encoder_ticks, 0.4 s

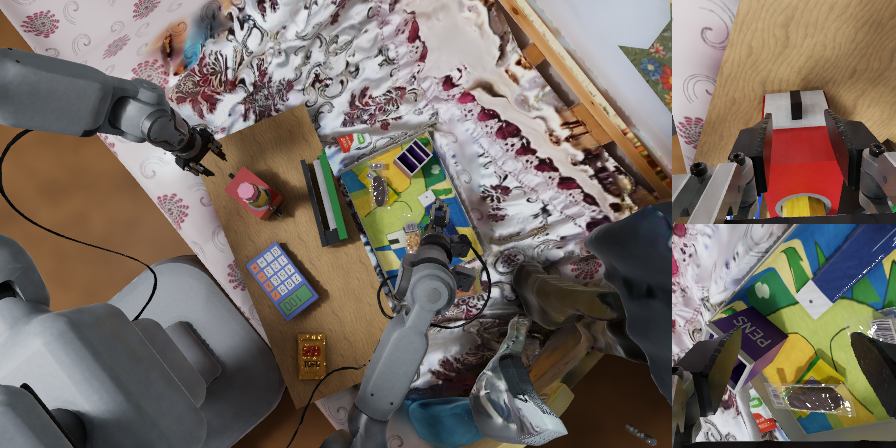R joints -24 65 -6 78 130 -8 66, 646 -106 145, 42 32 -85, -70 -48 -53, 70. L joints 102 37 -33 -118 120 -15 -25, 340 267 198, 7 -30 -95, 98 21 0, 34. Camera 438 -45 1390, 2 5 -100, 78 -63 -1
1780,2789,1981,2939,3531,1956,2794,70,3204,2467,1675,710,3413,1878,1763,34

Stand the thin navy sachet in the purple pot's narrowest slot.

1803,2802,2060,2828,3637,1996,2851,70,3204,2467,1675,710,3413,1878,1763,34
